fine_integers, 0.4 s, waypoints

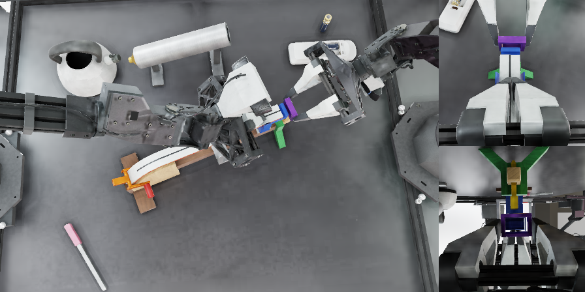R 84 -162 100, -29 82 -50, -94 -34 -1, 37. L 61 -93 119, 24 -68 -70, -94 -34 1, 0. Camera -164 -5 782, 26 -2 -97, -7 -100 0
8442,-16155,9956,-18942,13262,10871,3659,6137,-9331,11909,20845,-14515,8777,0

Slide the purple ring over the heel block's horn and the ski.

8505,-16031,10002,-18530,13157,11165,0,6130,-9336,11919,20834,-14519,8786,0
